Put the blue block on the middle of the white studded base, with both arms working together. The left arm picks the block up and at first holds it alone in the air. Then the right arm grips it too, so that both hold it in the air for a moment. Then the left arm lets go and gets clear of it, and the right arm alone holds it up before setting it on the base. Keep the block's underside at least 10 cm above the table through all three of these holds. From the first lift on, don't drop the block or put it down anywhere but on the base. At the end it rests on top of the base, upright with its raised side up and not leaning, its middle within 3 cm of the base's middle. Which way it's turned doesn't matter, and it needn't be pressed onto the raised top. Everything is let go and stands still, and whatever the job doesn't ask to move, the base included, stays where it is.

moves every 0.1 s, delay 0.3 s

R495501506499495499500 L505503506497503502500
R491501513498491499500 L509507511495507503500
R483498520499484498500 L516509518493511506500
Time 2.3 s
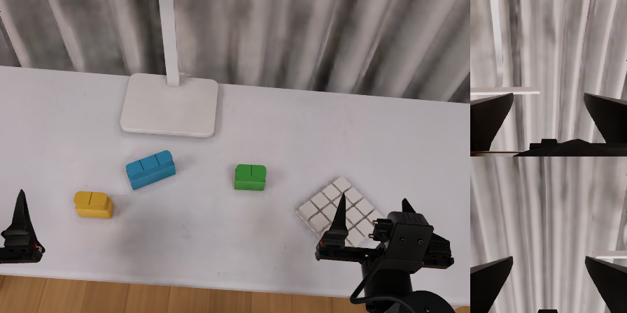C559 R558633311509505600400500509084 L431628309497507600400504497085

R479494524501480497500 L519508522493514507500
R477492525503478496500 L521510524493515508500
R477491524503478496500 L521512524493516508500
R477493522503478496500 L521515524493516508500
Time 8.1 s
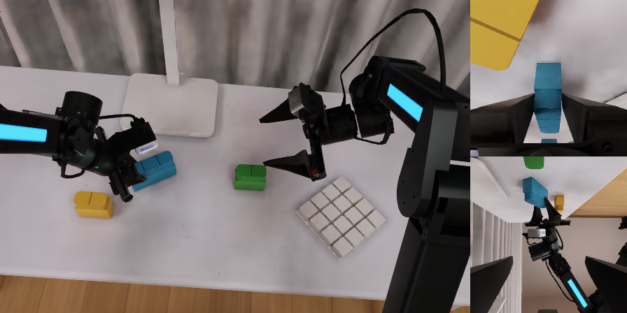C559 R526649342408539499501501400084 L469688348548585520454504589029

L499500503
hold
hold
hold
hold
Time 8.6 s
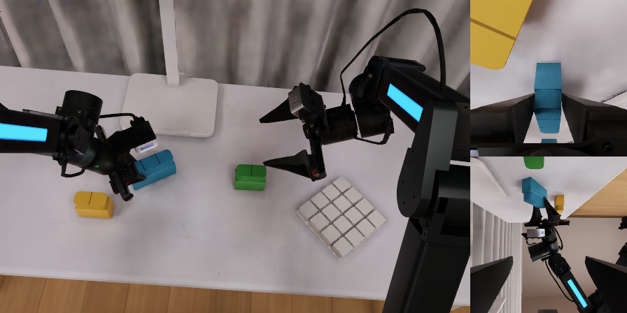C559 R526649342408539499501501400084 L469688349547586521454503589029

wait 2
L501494500
L502489499
L510475497500504500490
L518463495500508499490
L530456491500513499490
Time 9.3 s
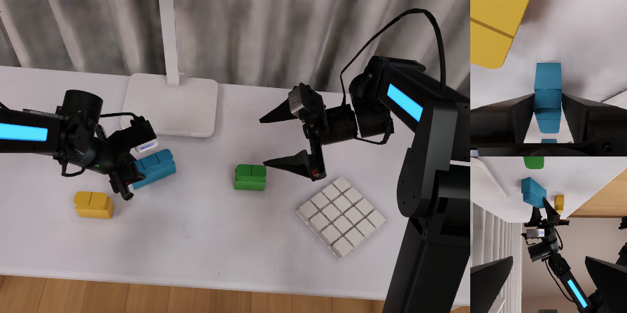C559 R526649342408539499501501400084 L469687349546586521453503588029

L538457486499516499490
L545459482498517499490
L546461481498517499490
L542464482498516498490
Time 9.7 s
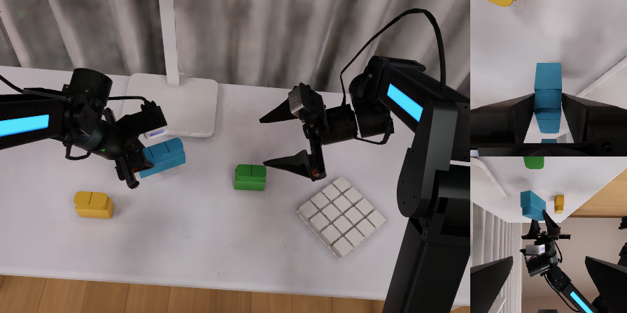C559 R526649342408539499501501400084 L478673348548586517465501593029

L538467484498515498490
L528474487498513499490
L521481488498512499490
L510490491498507500490
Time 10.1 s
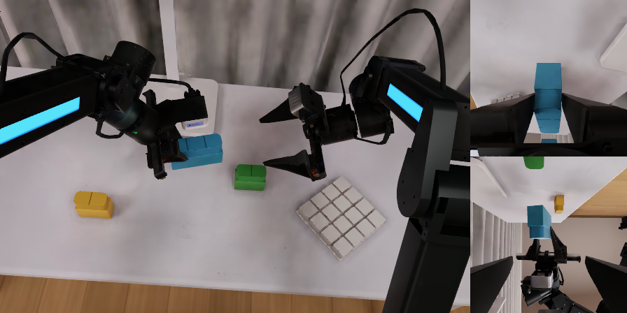C559 R526649342408539499501501400084 L494659344551586507484501599029

L504496494498504499490
L501499496
L501499497
L501498497
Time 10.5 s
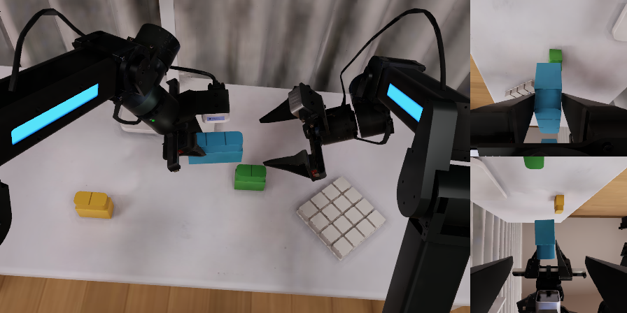C559 R526649342408539499501501400084 L500654342551586502493502600029

L501498497
L500499498
hold
hold
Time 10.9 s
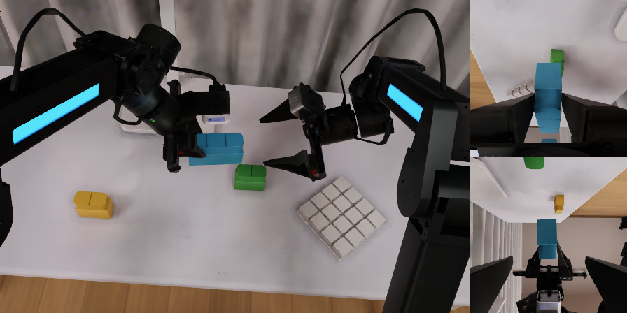C559 R526649342408539499501501400084 L500654342551586501494503600029

hold
hold
R493502500
R486505499501499499500
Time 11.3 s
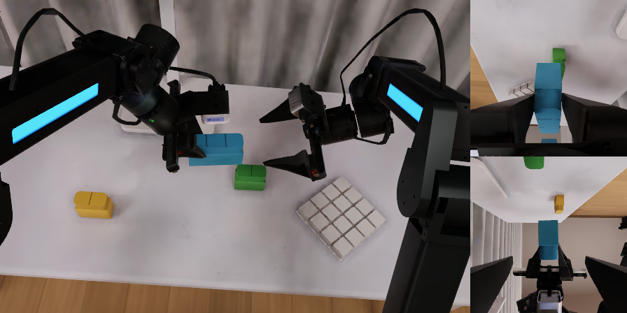C559 R526649342408539499501501400084 L500654342552586500494503600029

R479507500502499498500
R479506501503500498500
R482505503503500498500
R488503503503500498500
R491502503502501498500
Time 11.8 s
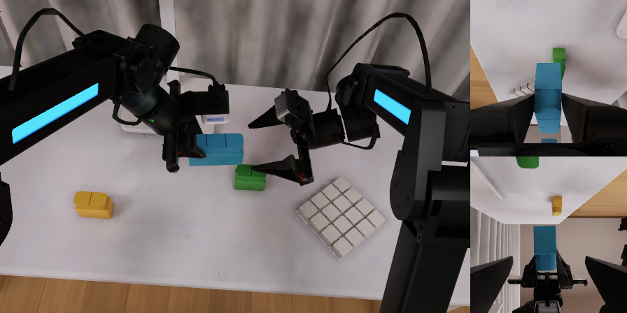C559 R519653340408540498503501400084 L500654342552585500494503600029

R492502503
R493503503
R493503502
R496501502
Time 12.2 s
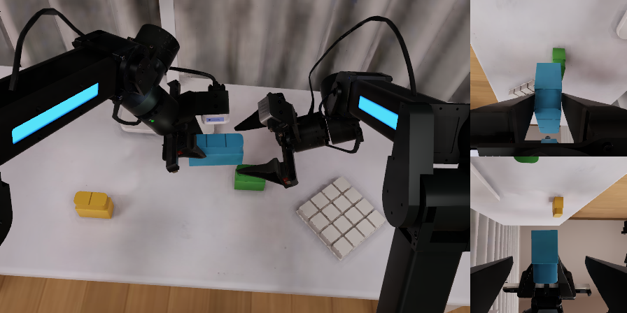C559 R514654340409540498503501400084 L500654342552586500494503600029

R496500503503500499460
R496501503503500499460
R495501502502500499460
R497500502502500499460
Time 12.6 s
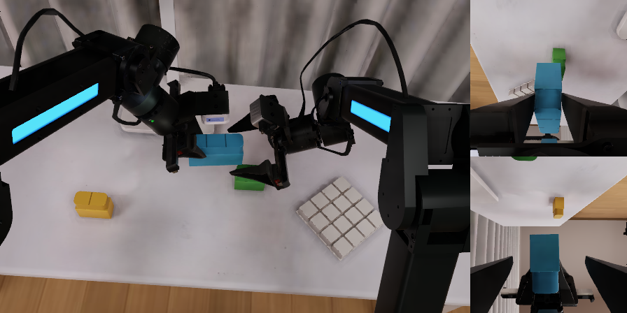C559 R512656340409540498503501400071 L500654342552586500494503600029

R499499502502500499461
R500498502501500499471
R500499502501500499471
R500498501501500499471
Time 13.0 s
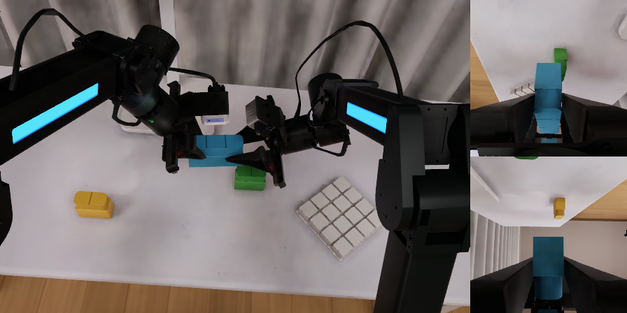C559 R511656341409541498503502400029 L500654341552585499494504600029

hold
hold
hold
hold
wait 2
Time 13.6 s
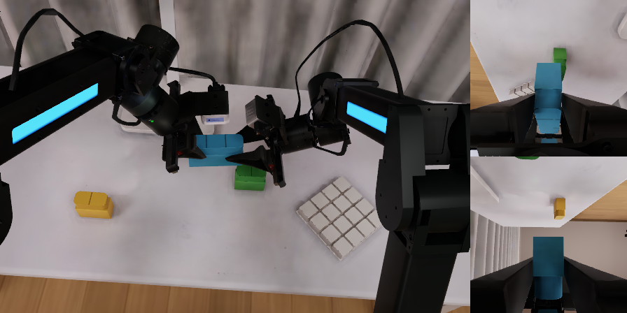C559 R511656341409541499503502400029 L500654341552585500494504600029

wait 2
L500500500500500501540
L500500500500500500540
L499499500500500500540
L499497499499500500530
L496494499499500500515
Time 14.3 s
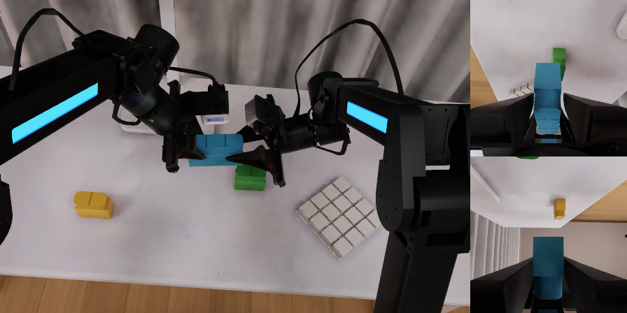C559 R510656341409542498503503400029 L500654342552586501494503600054

L493490499499500500506
L485483498
L480477498
L475476498
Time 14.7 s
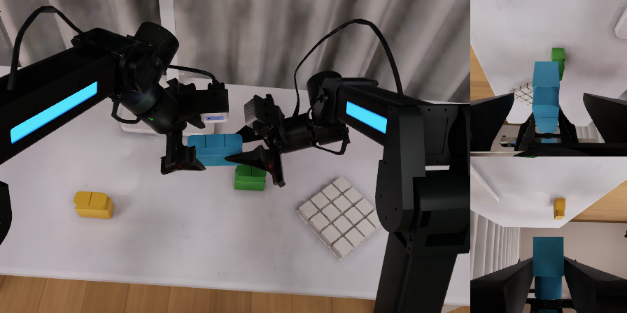C559 R511656341409542498503503400029 L499653342551586501494503600083

L474478496
R508501498500502500490 L475482495
R515501496500504500490 L477483495
R526500493500506501490 L482487495
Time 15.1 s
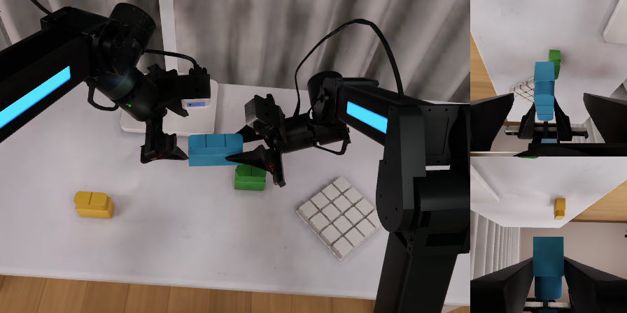C559 R511656341409542499503503400029 L490645342551586502493502600083

R533500492501508501490 L486490495
R536500490501508501490 L489491496
R535501490501508501490 L490492496
R535502489500508502490 L491493496
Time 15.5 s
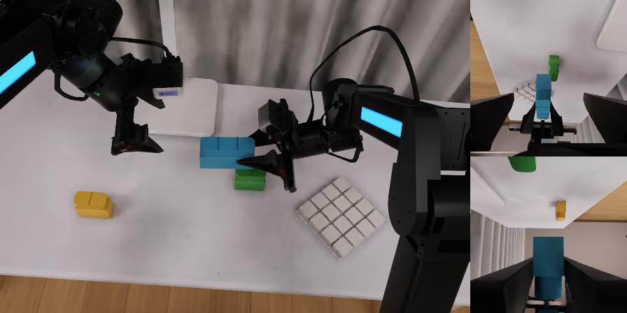C559 R519656339409542505495503400029 L482640342550586501493502600083

R535502488500509502490 L492493496
R524501491500506501490 L495494496
R523501492500506501490 L495495496
R528504490499507502490 L495495496
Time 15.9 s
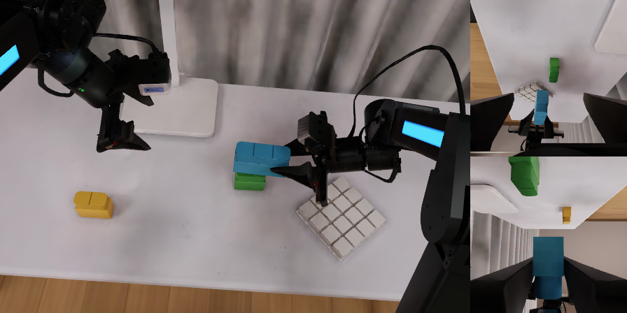C559 R534658335410541517483503402029 L478638342550586501493503600083

R536506488499510502490 L493494497
R524504491500507502490 L496495497
R522506491500507501490 L497495496
R526508491500509501490 L496495496
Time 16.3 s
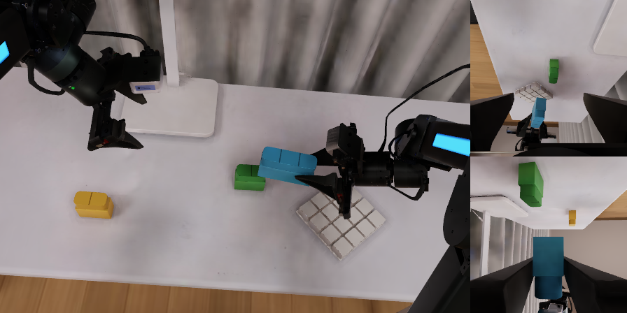C559 R545659333412540527472504404029 L475637342550586501493502600083

R535511490500512501490 L494495497
R524508493500508501490 L496495497
R521512493500508502490 L498496496
R523518492499510502490 L498496496
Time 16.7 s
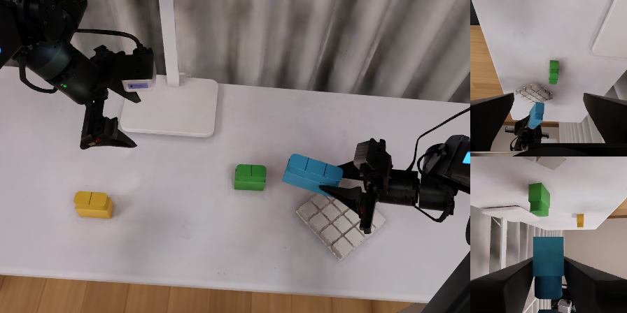C559 R556662330416540537461504408029 L473636342550586501493502600083

R530522491499513502490 L496495497
R520515494500509501490 L498496497
R514518496500509502490 L498496496
R512521496500509502490 L498496496
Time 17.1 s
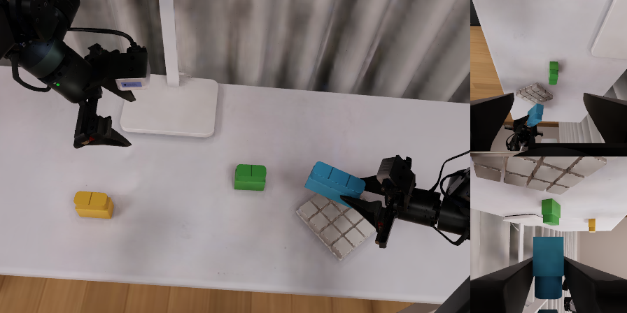C559 R566668327421539548449504414029 L471636341550586501494502600083

R513523496499509502490 L497496496
R509515498499506502490 L499496497
R504513499499503502490 L499496497
R502512499 L499496497
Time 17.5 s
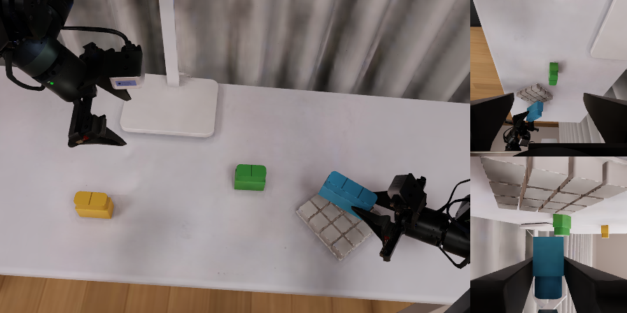C559 R571675326427538557440504420029 L469635341550586501494502600083

R501512498 L499497496
R501510498 L500497496
R500509498 L500497496
R499508498 L500497496
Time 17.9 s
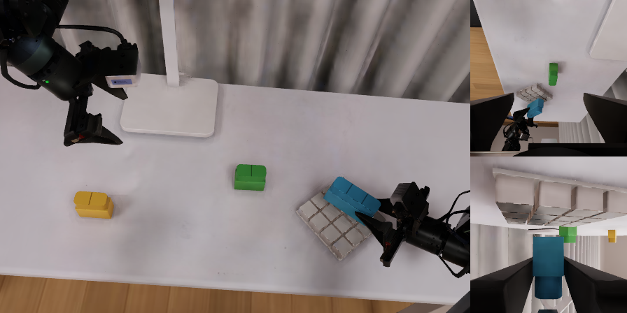C559 R573680326428538559438503422029 L468635341550586501494502600083

R498508498 L499497497
R498509498 L499497497
R499507498 L500497497
R498504499 L501498496
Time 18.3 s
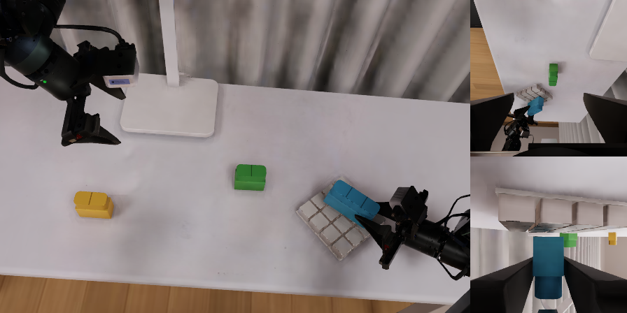C559 R574683326428538559438503422029 L468635341550586501494502600083

R498502499 L502498496
R497501498 L502498496
R497501498 L502498496
R497501498 L501498497
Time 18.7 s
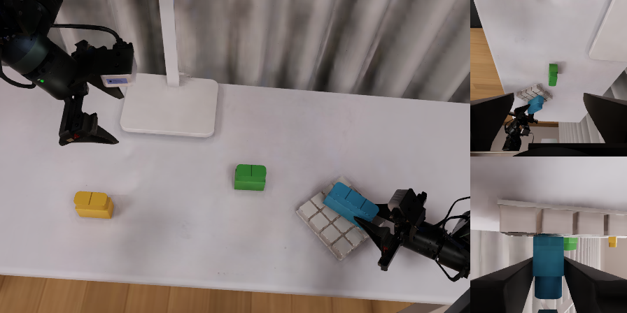C559 R574684326429538559438504422029 L467634341551586501494502600083

R498501499 L501499498
R498500499
hold
hold
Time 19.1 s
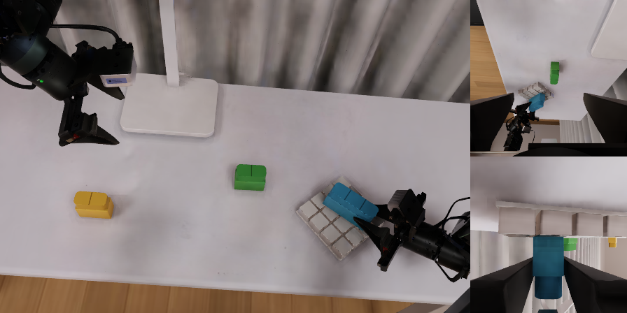C559 R574684326428538559438503422029 L468634341552585500494503600083

hold
hold
R500500500500500500540
R500500500500500500540
R501500499500500500540
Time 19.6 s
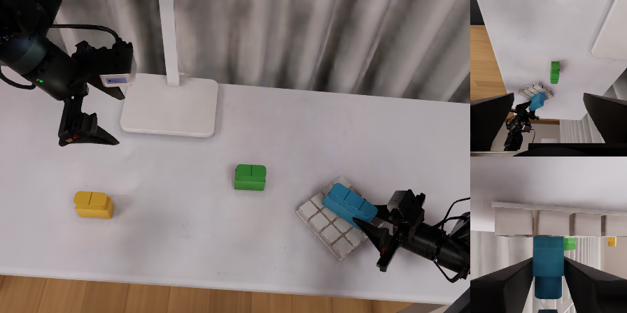C559 R573684325428538558438502422029 L468634341552585500494503600083

R502499498500500500528
R505495495500500500514
R508492493500500500506
R515481488
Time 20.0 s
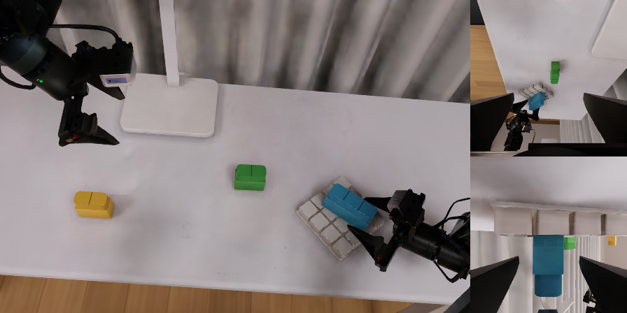C559 R573684325428537558438502422078 L468634341552585500494503600083

R521473484
R523467479
R521467476
R516472479
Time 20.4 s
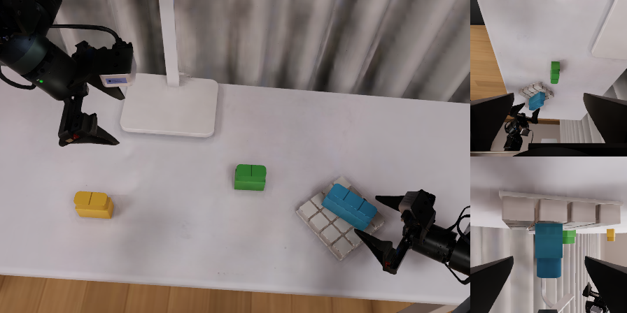C559 R579678323428536560437502422083 L468634341552585500494503600083

R512477483
R505488489
R501495494
R499500497
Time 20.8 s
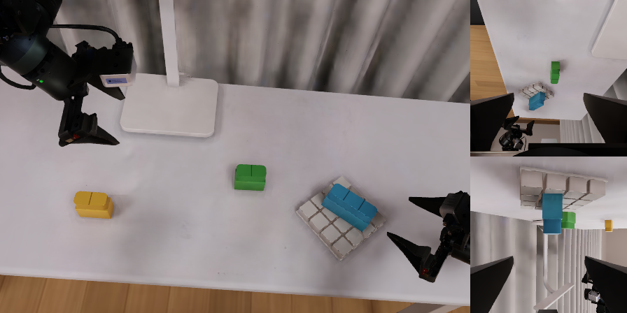C559 R587667316428536560437503423083 L468634341552585500494503600083

R500501497
R500501497
R499501497
hold
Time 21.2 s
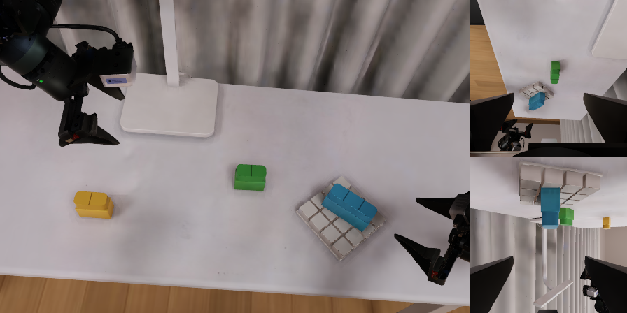C559 R587665315428536560437502423083 L468634340552585500494503600083

hold
hold
hold
hold
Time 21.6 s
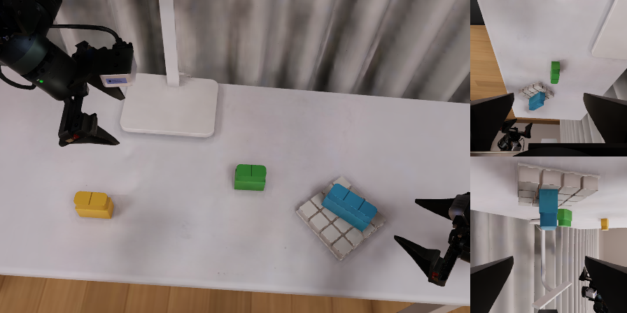C559 R587666315428537559438502422083 L468634340552585500494503600083

hold
hold
hold
hold
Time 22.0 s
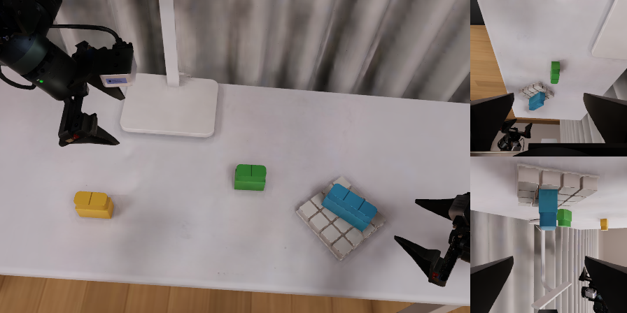C559 R587666315428537558438502422083 L468634340552585500494503600083

hold
hold
hold
hold
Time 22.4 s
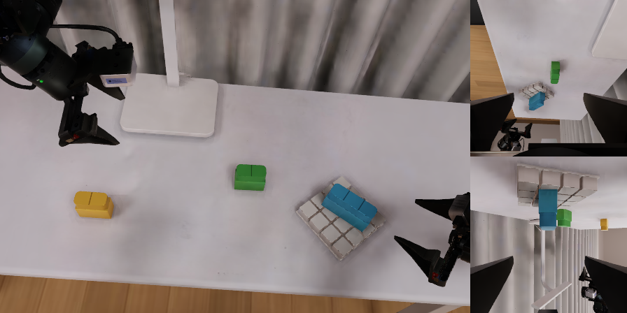C559 R587666315428537558438502422083 L468634340552585500494503600083

hold
hold
hold
hold
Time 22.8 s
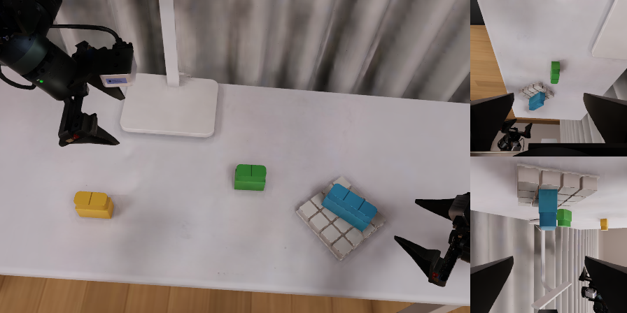C559 R587666315428537558438502422083 L468634340552585500494503600083

done
